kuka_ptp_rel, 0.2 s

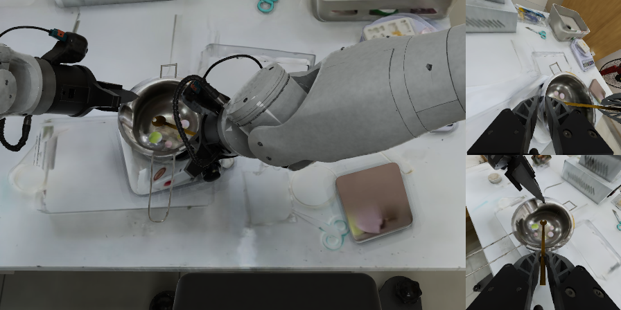R joints -157 72 144 -114 130 16 -28, 378 97 142, 33 44 -84, 80 -60 0, 10. L joints 156 22 -132 -97 -106 31 -16, 457 218 123, 33 -57 -76, -45 -80 40, 9. Camera -4 0 943, 41 6 -91, 2 -100 -6

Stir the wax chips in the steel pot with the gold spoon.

R: PTP_REL {A1 0.09, A2 0.13, A3 -0.07, A4 0.28, A5 0.02, A6 0.49, A7 0.35}
R: GRIP(0.0)
L: PTP_REL {A1 -0.02, A2 -0.13, A3 -0.03, A4 0.04, A5 0.09, A6 0.01, A7 -0.20}
L: GRIP(0.0)
